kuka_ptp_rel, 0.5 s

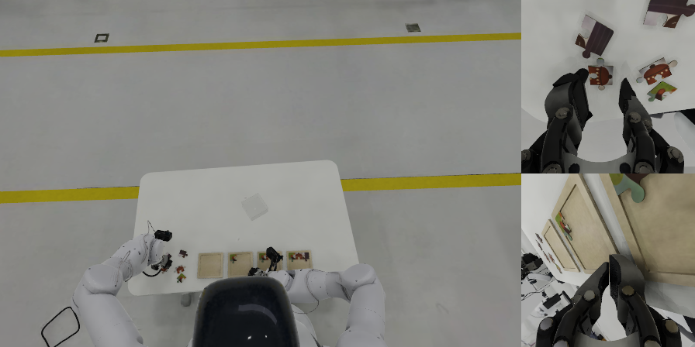R joints -40 -66 -26 -77 71 1 -18, 358 13 12, 41 55 -73, -44 -58 -69, 0. L joints 16 -52 44 -60 -22 1 -37, 412 377 34, 1 2 -100, -24 -97 -2, 30. Camera 27 -28 1445, 50 -2 -87, -7 -100 -1

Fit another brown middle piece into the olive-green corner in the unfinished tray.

L: PTP_REL {A1 0.24, A2 -0.10, A3 0.06, A4 1.07, A5 0.19, A6 -1.64, A7 -0.17}
L: GRIP(30.6)
